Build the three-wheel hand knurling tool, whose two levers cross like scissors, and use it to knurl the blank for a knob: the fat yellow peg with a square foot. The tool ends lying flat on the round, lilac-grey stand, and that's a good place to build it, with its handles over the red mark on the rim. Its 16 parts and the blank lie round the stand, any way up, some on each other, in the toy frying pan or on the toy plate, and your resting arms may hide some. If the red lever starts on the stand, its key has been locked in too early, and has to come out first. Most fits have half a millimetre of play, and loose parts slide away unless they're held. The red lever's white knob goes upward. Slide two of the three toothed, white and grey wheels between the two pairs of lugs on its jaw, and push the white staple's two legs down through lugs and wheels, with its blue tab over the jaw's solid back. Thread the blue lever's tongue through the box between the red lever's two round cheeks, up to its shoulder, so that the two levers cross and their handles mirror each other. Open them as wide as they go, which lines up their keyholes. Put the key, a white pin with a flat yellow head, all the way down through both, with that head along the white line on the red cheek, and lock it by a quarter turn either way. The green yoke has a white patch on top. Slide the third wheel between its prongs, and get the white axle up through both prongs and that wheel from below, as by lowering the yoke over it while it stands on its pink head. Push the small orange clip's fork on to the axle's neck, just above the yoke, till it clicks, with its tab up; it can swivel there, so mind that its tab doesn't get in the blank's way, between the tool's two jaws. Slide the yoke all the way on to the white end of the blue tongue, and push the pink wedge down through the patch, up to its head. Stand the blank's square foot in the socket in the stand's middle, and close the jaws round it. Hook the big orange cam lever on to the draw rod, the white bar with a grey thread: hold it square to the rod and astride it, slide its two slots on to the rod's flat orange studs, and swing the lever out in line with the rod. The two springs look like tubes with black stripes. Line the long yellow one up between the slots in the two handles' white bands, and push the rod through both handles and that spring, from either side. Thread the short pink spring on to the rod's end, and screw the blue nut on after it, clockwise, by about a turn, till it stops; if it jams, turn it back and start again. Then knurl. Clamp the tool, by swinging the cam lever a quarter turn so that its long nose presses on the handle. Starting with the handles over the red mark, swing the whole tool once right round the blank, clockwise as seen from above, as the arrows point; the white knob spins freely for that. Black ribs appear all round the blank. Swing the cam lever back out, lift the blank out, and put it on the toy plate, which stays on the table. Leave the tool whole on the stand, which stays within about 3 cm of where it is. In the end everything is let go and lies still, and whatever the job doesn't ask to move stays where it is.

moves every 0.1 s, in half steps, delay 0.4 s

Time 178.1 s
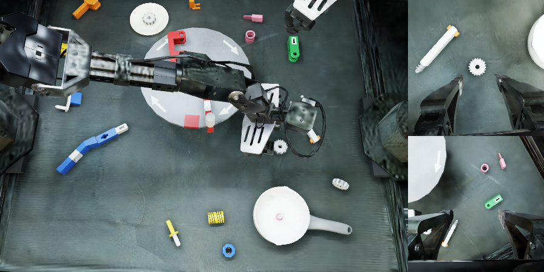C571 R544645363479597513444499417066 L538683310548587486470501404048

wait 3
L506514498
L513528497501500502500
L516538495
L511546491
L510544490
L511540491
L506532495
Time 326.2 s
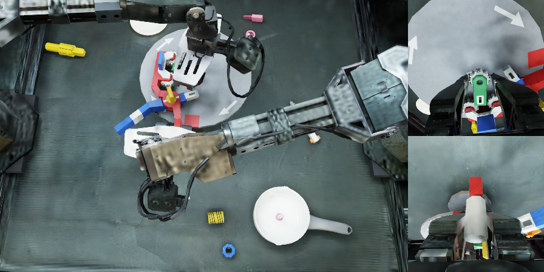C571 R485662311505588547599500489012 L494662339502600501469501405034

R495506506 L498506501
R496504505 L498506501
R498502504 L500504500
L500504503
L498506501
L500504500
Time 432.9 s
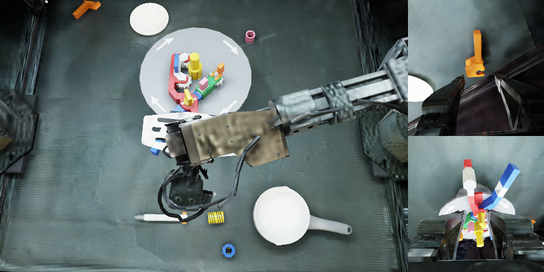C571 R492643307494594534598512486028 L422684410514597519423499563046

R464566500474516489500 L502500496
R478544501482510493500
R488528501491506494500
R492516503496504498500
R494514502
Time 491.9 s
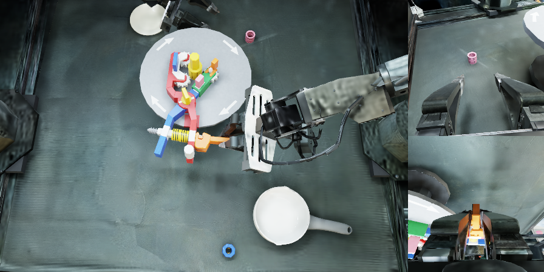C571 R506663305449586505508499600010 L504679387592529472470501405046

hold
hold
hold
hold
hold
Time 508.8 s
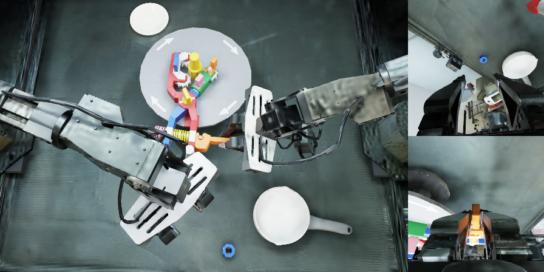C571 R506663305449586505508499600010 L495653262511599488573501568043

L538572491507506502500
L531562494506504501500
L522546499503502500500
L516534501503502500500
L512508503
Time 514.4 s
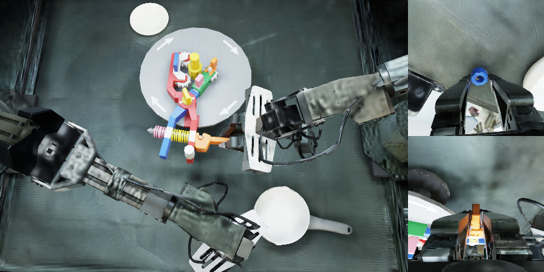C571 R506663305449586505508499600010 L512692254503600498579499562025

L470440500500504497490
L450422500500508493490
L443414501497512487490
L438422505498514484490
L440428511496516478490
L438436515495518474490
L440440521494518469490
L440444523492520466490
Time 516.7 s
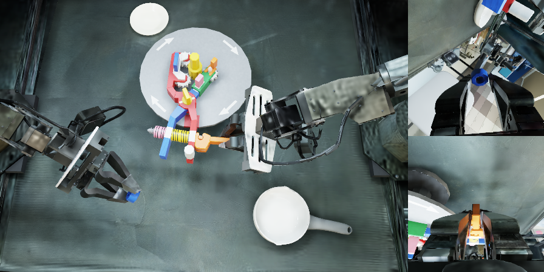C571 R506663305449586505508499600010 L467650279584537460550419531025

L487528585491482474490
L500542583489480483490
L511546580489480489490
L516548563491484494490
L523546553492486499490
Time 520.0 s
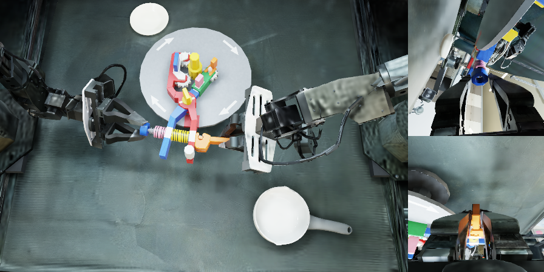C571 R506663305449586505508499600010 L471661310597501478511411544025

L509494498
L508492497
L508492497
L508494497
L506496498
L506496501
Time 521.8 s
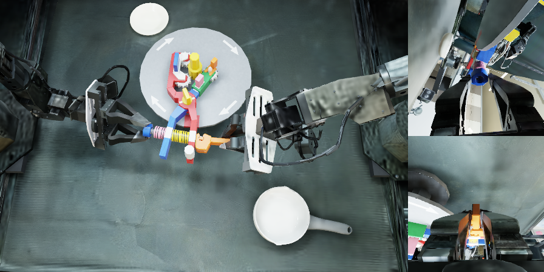C571 R506663305450587505508499600010 L472661309597501477510409541025

R497496502 L502496499604500478500
R495498504 L503498500605498480500
R497498502 L502496499604500481500
L499498498604500481500
R499498506 L500498500604500481500
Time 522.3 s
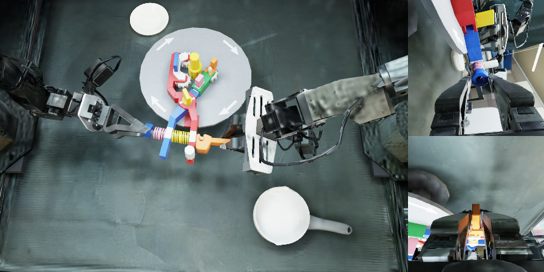C571 R506663305450586505508499600010 L473660309598503479496406466026

L499500498604500481500
L496500498604500481500
L497500500604500481500
L497500500602500482500
L497498500602500482500
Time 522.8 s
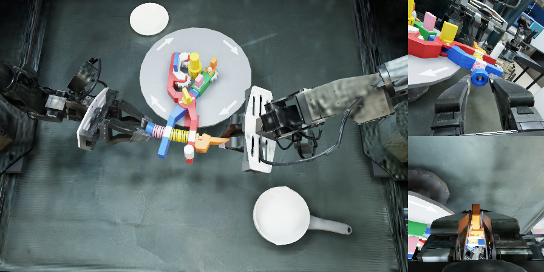C571 R506663305449586505508499600010 L473659308598505482485466407026

L498500497602500482500
L498500497601500481500
L496500498601500481500
L498500501601498481500
L499500498601498481500
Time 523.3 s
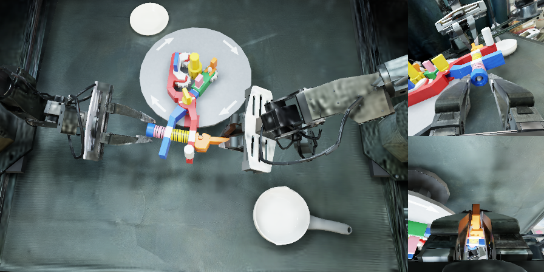C571 R505663305449586505508499600010 L474660307599504485485550415026

L500500500601500481500
L500500500601500481500
R502500496 L498502501595500483500
L499502498588500483500
L500500500569500485500
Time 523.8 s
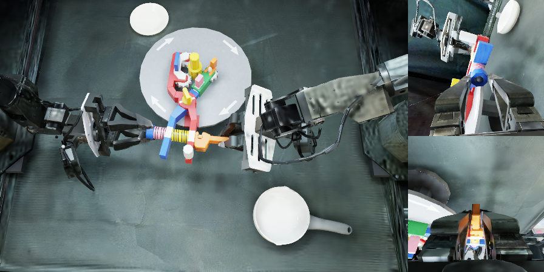C571 R505662306449586505508499600010 L474660307599501486497599483026

L500502503553500490500
L499500506528500494500
L498500504510500497500
L498502504
L498502504
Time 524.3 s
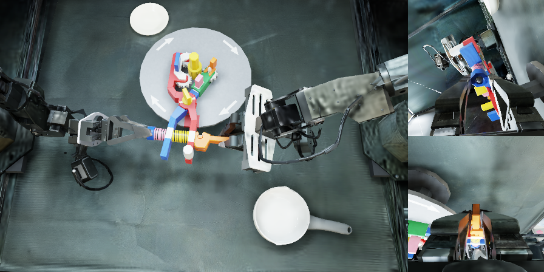C571 R505663306449586505509499600010 L474661307599498485509587548026

L498500504
L498500504
hold
hold
L498500504
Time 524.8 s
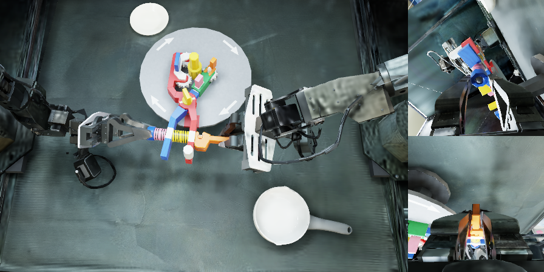C571 R505663306449586505509499600010 L474661307599498485510585552026

L500500503498498501514
L500502503498498501514
L500500500500500500508
hold
hold
hold
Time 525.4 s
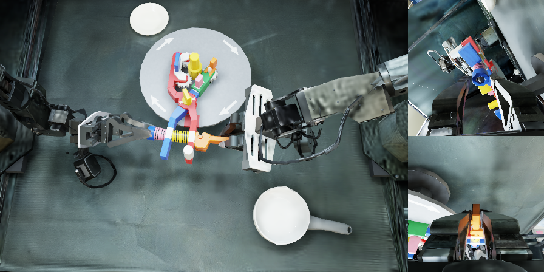C571 R506663306450586505508499600010 L474661307599497485510585552038

L500502500472500506500
L500500500443500511500
L499498498417502516500
L498498497402504520500
L496500495395504520500
L498500497393504521500
L497500500395502520500
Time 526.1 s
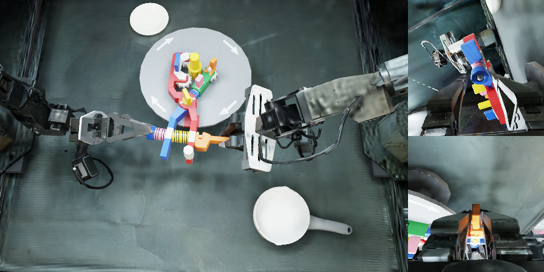C571 R506663306450586505508499600010 L474660308599498486506595529038

L498502501395502520500
L498502501395502520500
L500500500395502520500
L499500498396502519500
L500500500396502519500
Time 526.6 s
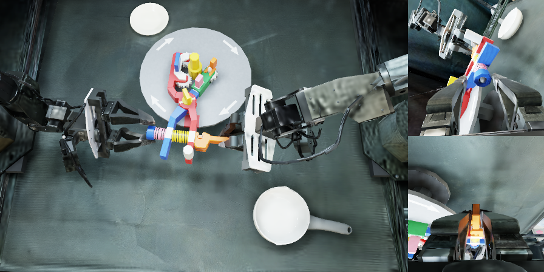C571 R505662306449586505508499600010 L474659307599501485489578438038

L500502500396502519500
L503500500395500517500
L503498498395500517500
L505500496393500519500
L504502499393500519500
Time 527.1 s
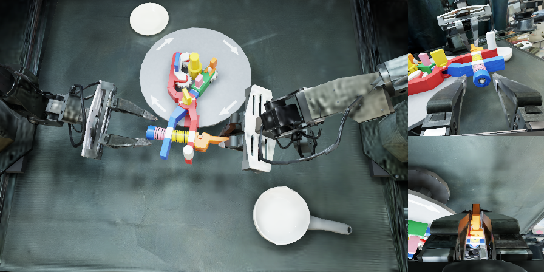C571 R505662306449586505508499600010 L474659308598503482482498402038

L504502499393498519500
L504500499395498517500
L506498498398498518500
L506500498411500515500
L504500499421498512500
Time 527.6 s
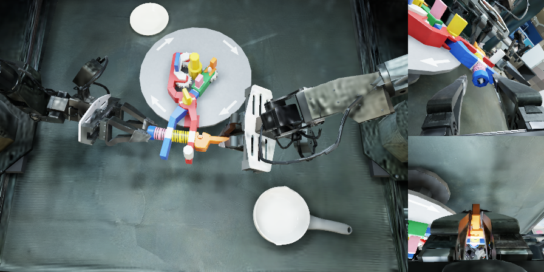C571 R505663306449586505508499600010 L474659308598503482492418443038

L503500500442498509500
L504500499455500507500
L503500498475500504500
L505500496493502500500
L504500495
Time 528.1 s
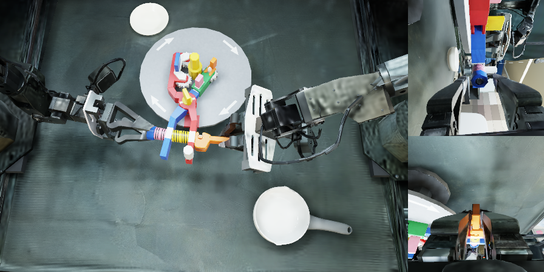C571 R506663306449586505508499600010 L474660309598502482504401512038

L505498496
L504500499
hold
hold
hold
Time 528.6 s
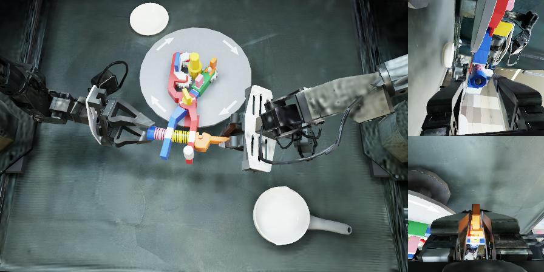C571 R506663306449586505508499600010 L474660309598502482507403524038

hold
hold
hold
L500500500500498500495
L500500500500500500495
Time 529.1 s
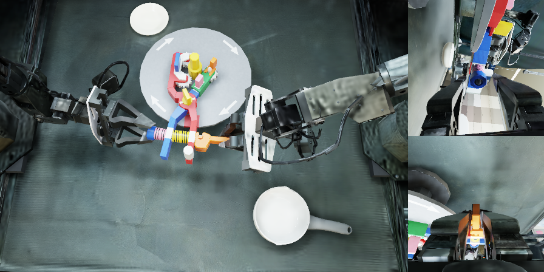C571 R506663306449586505508499600010 L475660309598502481506403523038

L499500498500500500494
L499500496500500500494
L499502498500500500494
L500500497500500500494
L498500497500502500494
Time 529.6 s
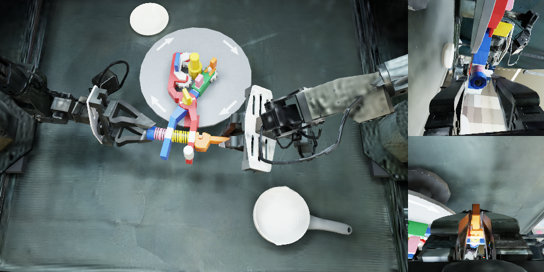C571 R506663306449586505508499600010 L475660309598502482506403522033

L500498500500500500494
L499500498500500500495
L499500498500500500495
L499498498500500500507
hold
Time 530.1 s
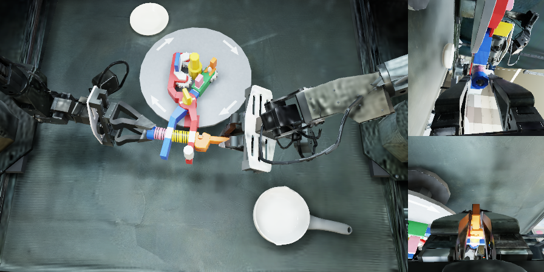C571 R506663306449586505508499600010 L475660309598502482506403522026

hold
hold
hold
hold
hold
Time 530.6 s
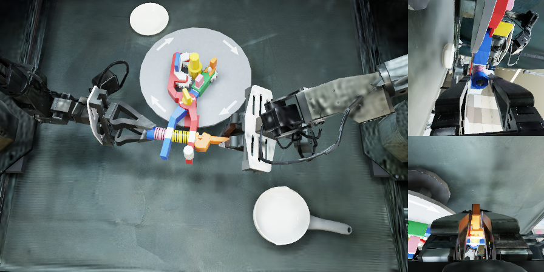C571 R506663306449586505508499600010 L475660309598502482506403522026

L502498499528502494500
L500500500557500489500
L502496499581500484500
L502498499589500482500
L500498500594500481500
L499498498597500481500
L500498497597500481500
L499502498597500481500
L498500501595500480500
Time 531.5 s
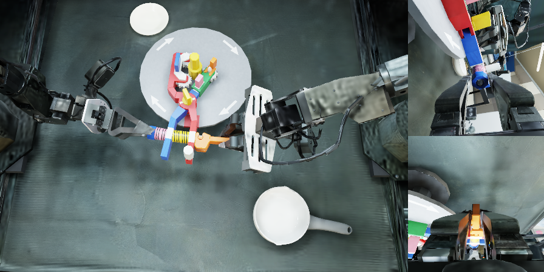C571 R506663305449586505508499600010 L475659308598501483494408461026

L497500500597500481500
L497502500595500483500
L498502501595500483500
L497504502595500483500
L496504505595498483500
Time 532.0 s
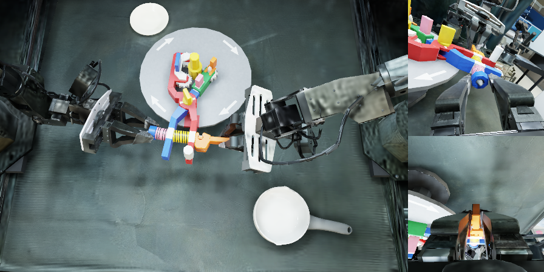C571 R506663305449586505508499600010 L475659307598499482483467407026

L497506502595498483500
L497506502595500483500
L498506504592500482500
L497506502592500482500
L498506504594498481500
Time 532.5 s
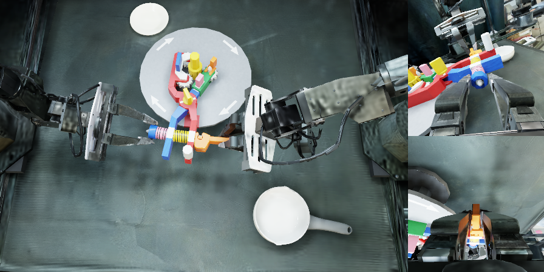C571 R505662305449586505508499600010 L475659306598499481484547413026

L498506507595498483507
L499506508594498481500
L499508508592496482500
L501506512585496483507
L501504512578496483500
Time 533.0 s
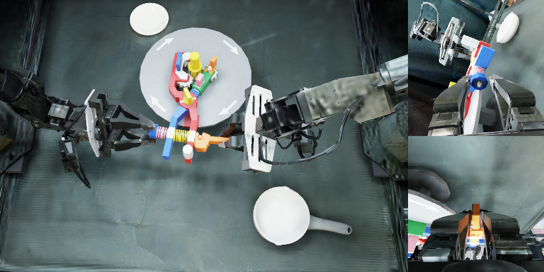C571 R505662305449586505508499600010 L474660305598499479495596474027

L503502513560496487500
L502502516547494489500
L502500516525494493507
R500504500 L502500516508494497500
L502498516
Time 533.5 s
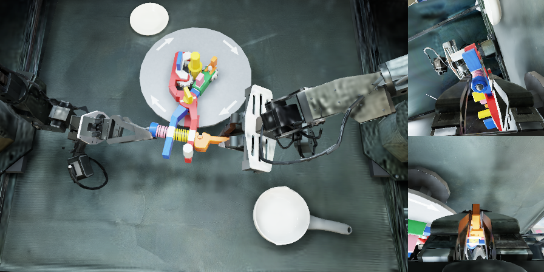C571 R505662305449586505508499600010 L474661305597501477509590542024

L502500516
L504498515
L502500516
L504500515
L503500513
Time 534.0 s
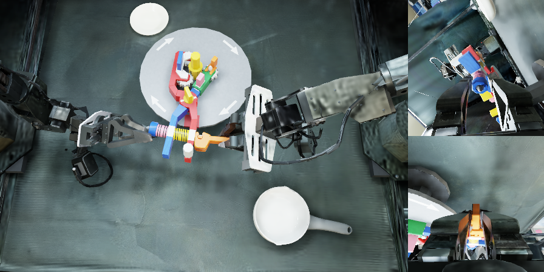C571 R505662305449586505508499600010 L474661305597501477511585552024

L503498513
L503498510
L503498510
L503498510
L503498510
L503498510
L503498508
L503498508
L503498508
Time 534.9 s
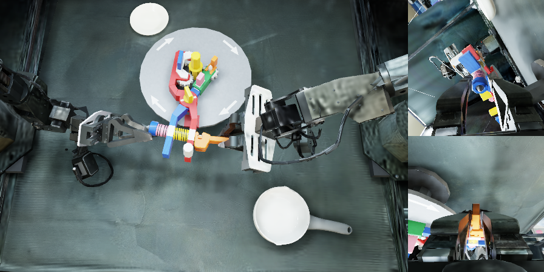C571 R505662306449586505508499600010 L474661306598501478511585552024

L503498508
L500500507
L503498508
L503498508
L503498508
L502498506
L502498506
L503498508
L503498508500498500519
L503498508500498500519
L499498496500502500511
L497504470498510501500
L496504468501510502500
R499496498 L496504475501508502500
L497504487
L498504497
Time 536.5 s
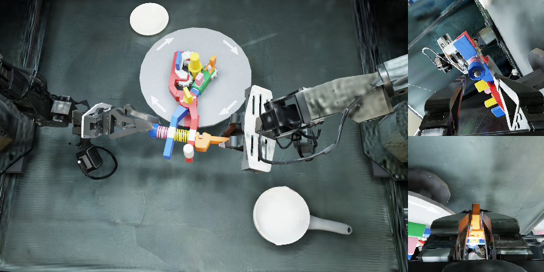C571 R506663306450586505509499600010 L475661310599500483509585552042

L499504498
L499504498
L498504501
L498504501
L499502498
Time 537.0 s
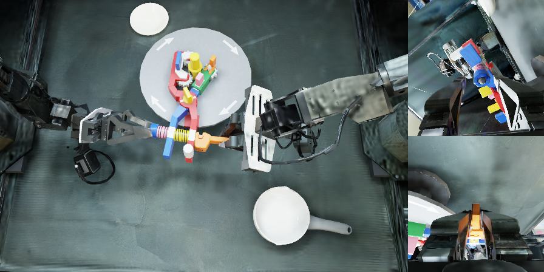C571 R505663306450586505509499600010 L475661307598500480511585552042

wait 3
L500500507474500505500
L503500513450500510500
L503500513424500516500
L501496512408498518500
L500496507399498519500
L501494504395498520500
L502496503395498520500
L501494502395500520500
L501494502395500520500
